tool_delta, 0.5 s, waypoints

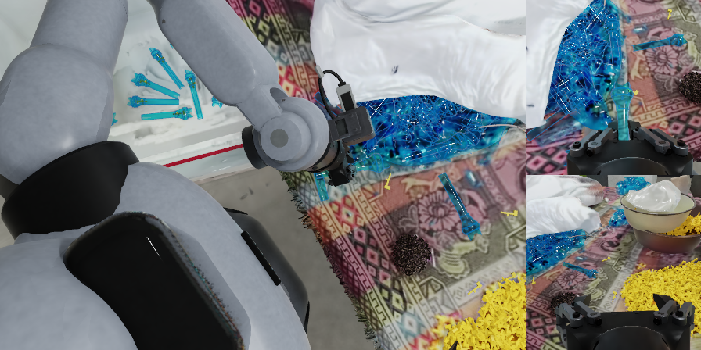R 333 848 -133, 50 57 66, 79 2 -62, 90. L 158 912 188, 42 91 4, 22 -6 -97, 15. Camera 1010, 0 98 19, 100 0 0

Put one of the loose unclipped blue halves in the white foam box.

L413335439504482455485
